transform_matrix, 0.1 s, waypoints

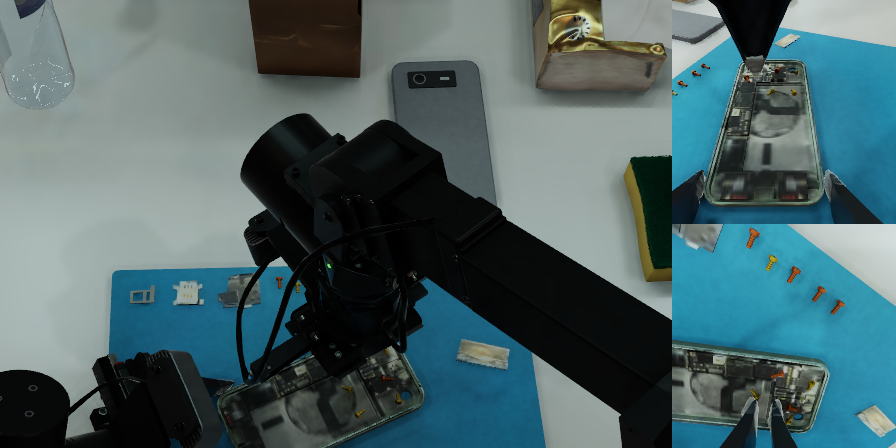R 327 -33 43, -1 0 -100, 55 -83 -1, 9. L 275 52 12, 38 -83 -41, -91 -41 0, 73. Camera 3 0 860, 47 -2 -88, -1 -100 2
right matrix: 0.832 0.555 -0.014 0.327 0.555 -0.832 0.001 -0.033 -0.011 -0.009 -1.000 0.043; gripper: 0.009
left matrix: 0.168 -0.911 0.377 0.275 -0.375 -0.413 -0.830 0.052 0.912 -0.002 -0.411 0.012; gripper: 0.073

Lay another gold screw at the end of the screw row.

right matrix: 0.797 0.604 0.002 0.323 0.604 -0.797 0.005 -0.033 0.005 -0.003 -1.000 0.043
left matrix: 0.168 -0.911 0.376 0.276 -0.379 -0.412 -0.829 0.052 0.910 -0.003 -0.414 0.013; gripper: 0.061
